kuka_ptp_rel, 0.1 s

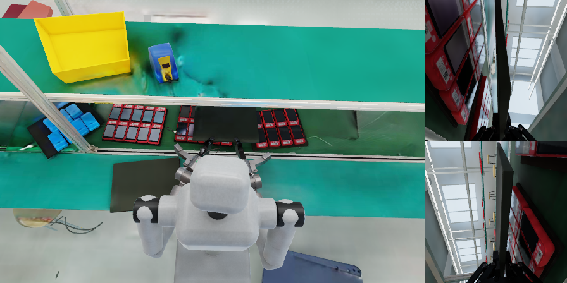R joints -25 1 -12 -116 84 2 -9, 443 -99 108, 96 26 -13, -14 0 -99, 6. L joints 18 5 20 -114 -92 8 13, 443 21 107, 88 -47 -12, 14 0 99, 6. Camera -185 22 1263, 47 0 -88, 3 -100 1

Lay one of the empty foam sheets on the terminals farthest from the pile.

R: PTP_REL {A1 0.04, A2 0.01, A3 -0.06, A4 0.13, A5 -0.08, A6 -0.02, A7 0.21}
R: GRIP(0.0)
L: GRIP(34.9)
